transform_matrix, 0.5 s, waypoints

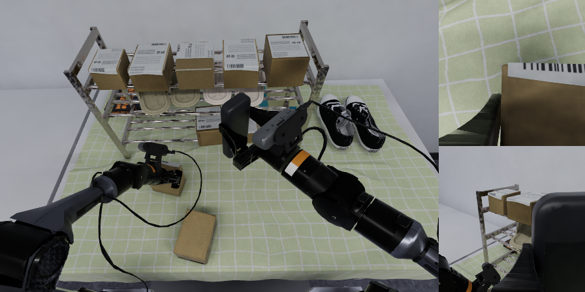R 300 -16 406, 73 69 0, 69 -73 -1, 62. L 363 210 70, 46 -12 -88, -24 -97 0, 99. Camera -5 7 749, 58 3 -82, 0 -100 -3
right matrix: 0.005 0.687 0.727 0.300 -0.007 -0.727 0.687 -0.016 1.000 -0.008 0.001 0.406; gripper: 0.062
left matrix: 0.854 -0.243 0.460 0.363 -0.214 -0.970 -0.116 0.210 0.475 0.001 -0.880 0.070; gripper: 0.099

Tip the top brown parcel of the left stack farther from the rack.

right gripper: 0.021
left matrix: 0.967 -0.248 0.061 0.359 -0.248 -0.969 -0.012 0.209 0.062 -0.003 -0.998 0.061; gripper: 0.100
